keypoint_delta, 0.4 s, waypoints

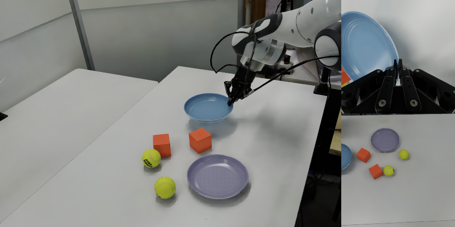R 186 681 1089, -43 90 -5, 89 43 15, 6. Camera 760, -5 55 84, 100 9 0

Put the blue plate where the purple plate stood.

R425449368506503497497498495
